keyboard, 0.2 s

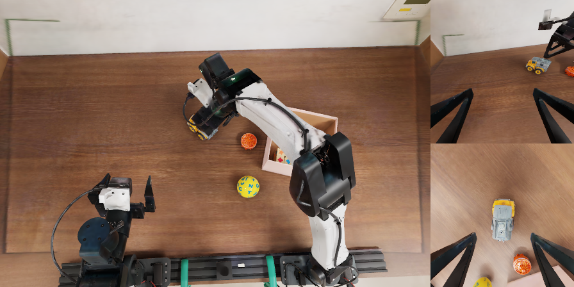R -19 683 349, -32 93 17, 64 8 77, 89. L -220 636 150, 0 30 95, 99 10 -3, 99. Camera 794, 0 93 36, 100 0 0

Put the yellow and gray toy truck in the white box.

R> a7 f25 q1
